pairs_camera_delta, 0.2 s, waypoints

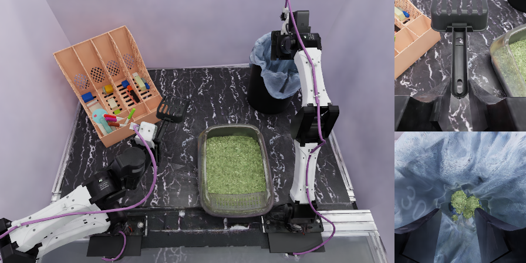R 319 -296 995, -1 -28 96, 100 -2 0, 50. L -132 37 835, 29 -65 70, 95 26 -16, 21. Camera 952, -2 -51 -86

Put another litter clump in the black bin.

R: position x=+9 y=-5 z=+0 rotation rx=+1.1 ry=+1.0 rz=+0.5 | L: position x=+0 y=+0 z=+0 rotation rx=+0.0 ry=-0.1 rz=+0.0 grip=-21
